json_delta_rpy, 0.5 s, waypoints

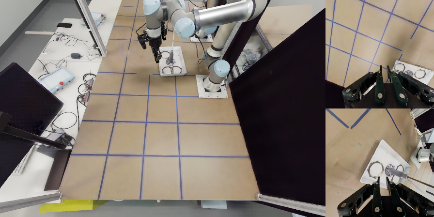R 423 -68 148, -29 40 -87, -53 69 49, 22. L 478 411 318, -8 3 -100, 39 -92 -6, 18. Camera 454 1085 914, -2 -47 -88, -100 -1 3

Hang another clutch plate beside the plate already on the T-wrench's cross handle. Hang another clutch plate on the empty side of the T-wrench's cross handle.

{"right": {"position": {"x": 17.8, "y": 13.8, "z": -101.3}, "rotation": {"roll": -24.0, "pitch": -16.4, "yaw": 17.3}}, "left": {"position": {"x": 0.0, "y": 0.1, "z": -0.3}}}
